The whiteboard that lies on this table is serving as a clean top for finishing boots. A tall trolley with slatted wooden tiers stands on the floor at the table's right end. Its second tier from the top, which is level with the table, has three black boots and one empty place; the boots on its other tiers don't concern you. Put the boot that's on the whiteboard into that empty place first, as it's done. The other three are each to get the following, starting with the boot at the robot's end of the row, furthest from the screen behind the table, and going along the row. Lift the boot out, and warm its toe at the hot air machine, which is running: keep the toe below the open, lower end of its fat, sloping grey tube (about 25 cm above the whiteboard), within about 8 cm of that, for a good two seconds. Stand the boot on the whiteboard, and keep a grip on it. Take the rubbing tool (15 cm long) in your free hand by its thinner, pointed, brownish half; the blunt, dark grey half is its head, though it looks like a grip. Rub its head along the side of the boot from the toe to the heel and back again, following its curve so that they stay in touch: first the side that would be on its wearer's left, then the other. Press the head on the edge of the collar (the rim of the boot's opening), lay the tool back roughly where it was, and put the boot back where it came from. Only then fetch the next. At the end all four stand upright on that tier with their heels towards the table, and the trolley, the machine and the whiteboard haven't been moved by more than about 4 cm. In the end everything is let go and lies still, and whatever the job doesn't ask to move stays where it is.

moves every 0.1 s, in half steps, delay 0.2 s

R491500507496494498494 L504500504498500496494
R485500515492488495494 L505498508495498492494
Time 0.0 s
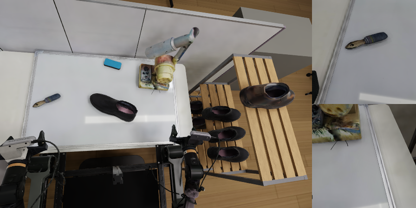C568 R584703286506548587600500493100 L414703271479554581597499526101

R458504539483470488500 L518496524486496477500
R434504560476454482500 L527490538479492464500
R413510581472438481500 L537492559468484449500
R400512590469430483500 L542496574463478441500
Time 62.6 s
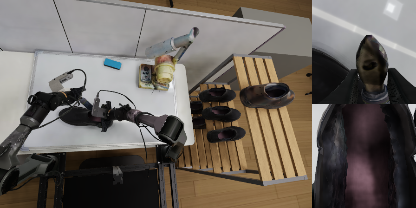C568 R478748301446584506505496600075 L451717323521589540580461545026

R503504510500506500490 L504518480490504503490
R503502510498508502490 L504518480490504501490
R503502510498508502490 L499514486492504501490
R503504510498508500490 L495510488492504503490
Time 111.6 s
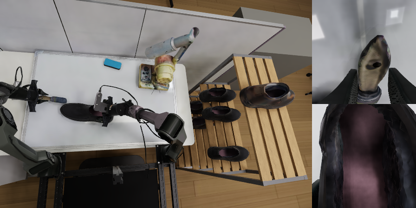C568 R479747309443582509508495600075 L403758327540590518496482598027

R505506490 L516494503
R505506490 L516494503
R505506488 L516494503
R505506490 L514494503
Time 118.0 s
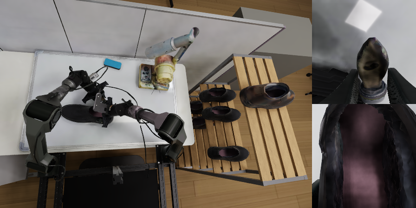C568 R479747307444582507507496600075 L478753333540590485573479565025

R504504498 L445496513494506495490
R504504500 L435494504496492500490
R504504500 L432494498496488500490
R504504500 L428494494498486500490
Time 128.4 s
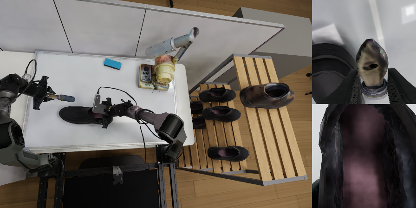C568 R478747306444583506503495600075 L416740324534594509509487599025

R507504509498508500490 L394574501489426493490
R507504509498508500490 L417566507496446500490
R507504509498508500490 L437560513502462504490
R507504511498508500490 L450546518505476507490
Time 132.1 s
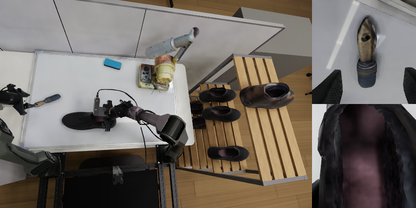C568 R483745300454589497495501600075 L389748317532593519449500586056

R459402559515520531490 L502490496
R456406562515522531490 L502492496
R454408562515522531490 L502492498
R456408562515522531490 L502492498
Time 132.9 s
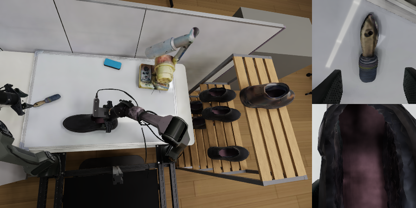C568 R484742298456590495493502600075 L389746316533593518448502585056

R483472531505512512490
R495492514502506504490
hold
hold
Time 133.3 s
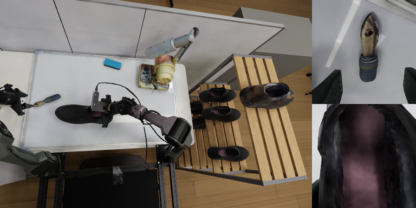C568 R479732305445584504501496600075 L389745316533593518448502585056

hold
R508496501500502500490
R518490504
R547472508496512500490
R577460513494520497490
R607448513492528497490
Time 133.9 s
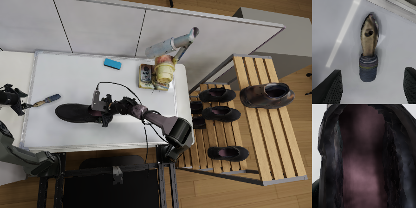C568 R480730305444583505503495600075 L389745316533593518448502585056

R625442513492532495490
R635442512492536497490
R638444510494540497490
R640446508498542500490
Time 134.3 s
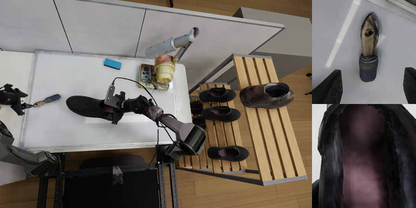C568 R493721308444582511517498599075 L389745316533593518448502585056

R640446508500544500490
R640450506502548502490
R640450504504550502490
R640454502506554503490
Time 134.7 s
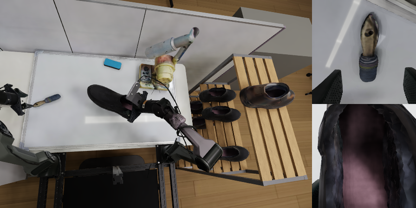C568 R517707310447580527544499590075 L389745316533593518448502585056

R641456500508558503490
R639462498508562503490
R635466498510564503490
R629474497508564501490
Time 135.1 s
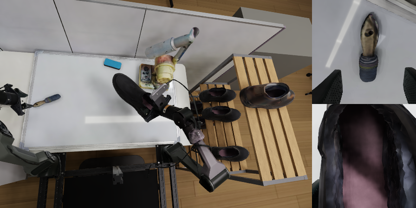C568 R540697311455576547570497572075 L389745316533593518448502585056

R625480497508564501490
R621488495504566500490
R619494494502566498490
R615502492500568500490
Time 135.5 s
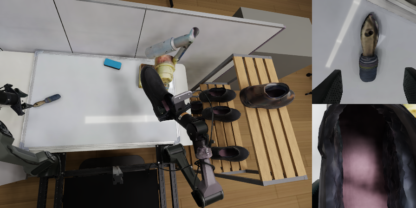C568 R560691309473572565591497541075 L389745316533593518448502585056

R615508490498568498490
R614514484496570500490
R612518482494572499490
R613522474494574499490
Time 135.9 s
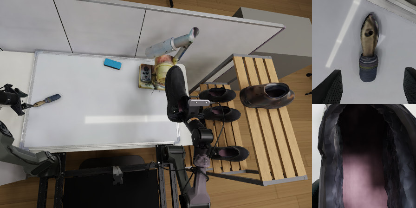C568 R578690307499571571600498504075 L389745316533593518448502585056

R615526470496576500490
R620528460498578500490
R618530456498578498490
R616532454500576496490
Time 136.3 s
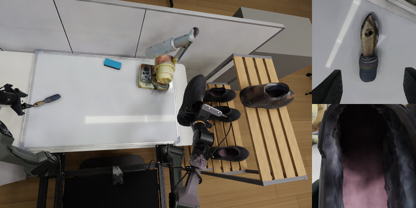C568 R594693302525573564593500463075 L389745316533593518448502585056

R616532454502576496490
R616534456502572496490
R612536458503568494490
R610542463498560496490
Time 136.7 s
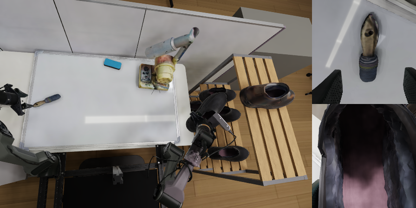C568 R610698294549573548567503426075 L389745316533593518448502585056

R607548467498554498490
R611554472496546500490
R613560474494540501490
R616570480492532503490
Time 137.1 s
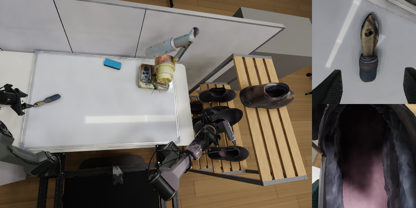C568 R626704289562572529537506407075 L389745316533593518448502585056

R616578482490526505490
R610580486490516505490
R605578489490510505490
R597570492490502503490
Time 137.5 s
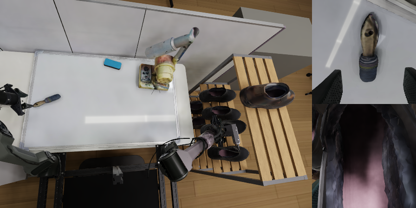C568 R643716286562577514517504402075 L389745316533593518448502585056

R595562498490498501490
R590558500490492499490
R586558500490490499490
R572560498490490501490
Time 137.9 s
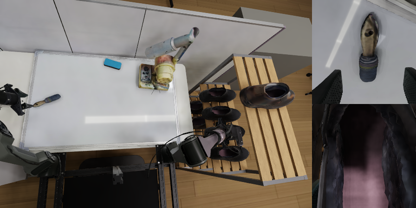C568 R655727285559580509511503401075 L389745316533593518448502585056

R562560497490492503490
R542560498492492503490
R528558498493492505490
R516552497494494503490
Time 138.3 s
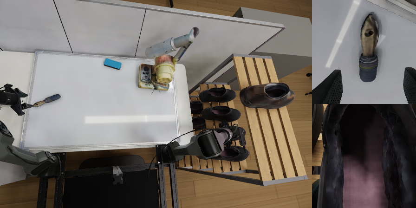C568 R667738285557582507513500401075 L389745316533593518448502585056

R512548499494494503490
R508540499496496502490
R506536499496496502490
R500540496496496504490
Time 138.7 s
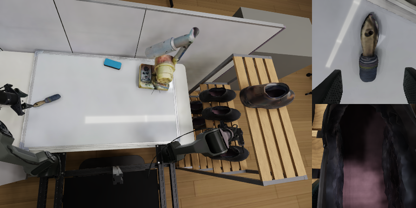C568 R670745285555583507514499401075 L389745316533593518448502585056

R495542493496496504490
R493540493495496506490
R489538491493496507490
R485536491493496507490
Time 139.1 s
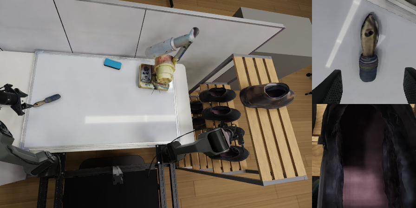C568 R672747286557582508515500401075 L389745316533593518448502585056

R483536490493496507490
R483534490493496507490
R483534490493496509490
R483532490493496509490
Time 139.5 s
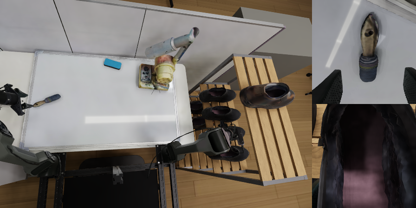C568 R672748286558581509515500401075 L389745316533593518448502585056

R483532490493496509490
R485530491493498509490
R485528493495500508490
R487522493495500508490
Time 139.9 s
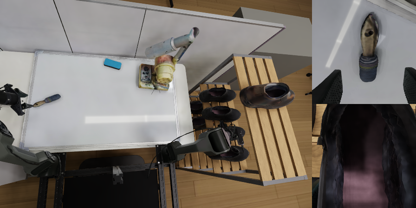C568 R672748286557581509516499401075 L389745316533593518448502585056

R489518493495500506490
R491512493495500506490
R493510493
R493510493
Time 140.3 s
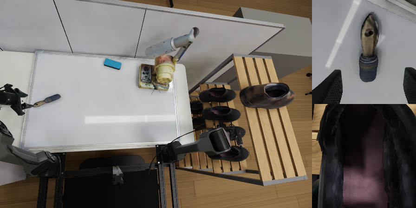C568 R671750285556582509516499401075 L389745316533593518448502585056

R493510493
R492510495
R493510493496500504520
R492508495496500504520
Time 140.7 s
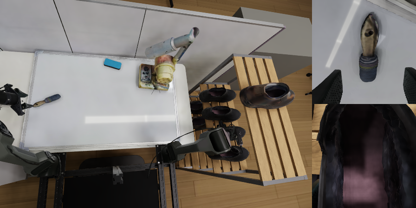C568 R671750285556582509516499401075 L389745316533593518448502585056

R492510495496500504517
R494500495
R496498496
R496498498
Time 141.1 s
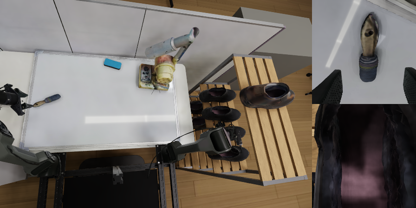C568 R671751285555583508517498402094 L389745316533593518448502585056

R496492500
R496486500
R486468501
R480448502500502500500
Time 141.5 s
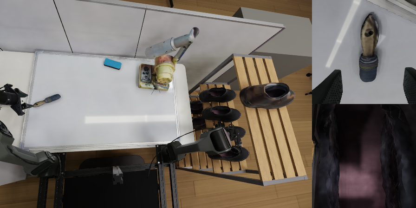C568 R670752284554584507517497401094 L389745316533593518448502585056

R462424503
R448410499
R436404500
R430404500502498496500
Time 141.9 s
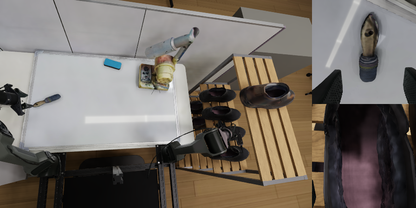C568 R666744284554584505516496401094 L389745316533593518448502585056

R433414514507504493500
R437424529511508489500
R450442564523516490500
R462452591531520491500
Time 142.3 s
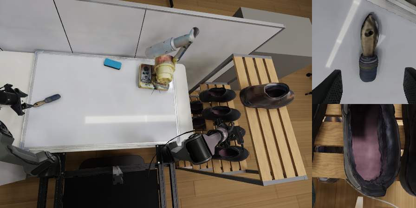C568 R655729285556583506515497401094 L389745316533593518448502585056

R475470620531518495500
R490476640528516496500
R504494637512510495500
R509512625499504494500
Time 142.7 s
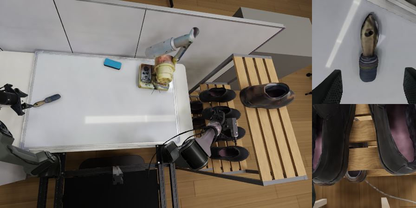C568 R648724300559580512506510401094 L389745316533593518448502585056

R514524590483498492500
R516528564475492492500
R515518535477492492500
R512508519485494493500
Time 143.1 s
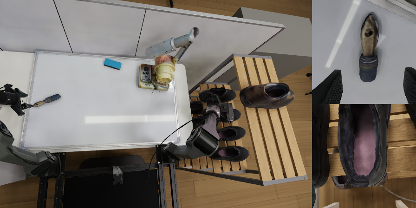C568 R648728320560579510506508400094 L389745316533593518448502585056

R511498511492496495500
R509492507
R507490507
R507490507
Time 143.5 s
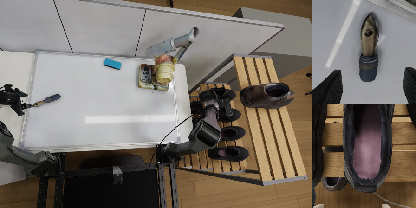C568 R649731322562579504510498400094 L389745316533593518448502585056

R507490507
R505490507
R506492505
R504494502
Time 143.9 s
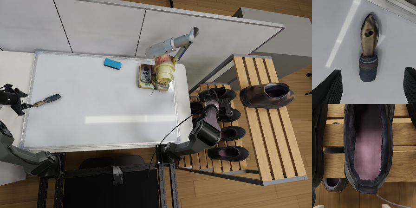C568 R649731323562578505510498400094 L389745316533593518448502585056

R502496502
hold
hold
hold
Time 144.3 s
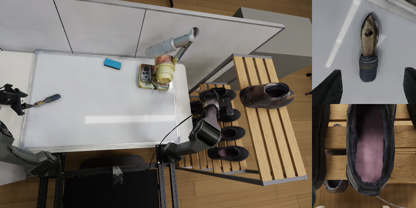C568 R649730323562578505510498401094 L389745316533593518448502585056

R504504500
R508510499
R526524500
R540538502
R556552505
R561558509
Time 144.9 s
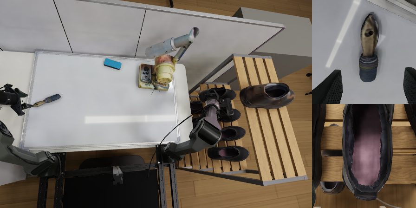C568 R651732323562578503510496401094 L389745316533593518448502585056

R561556511506500499500
R557552511506500499500
R547542510506502499500
R538532507506502499500
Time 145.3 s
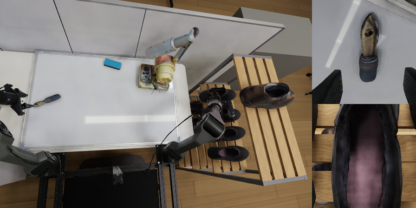C568 R661742323562578502511495401094 L389745316533593518448502585056

R526520506506502499500
R518512504506502501500
R510504503506502501500
R506500503506502501500
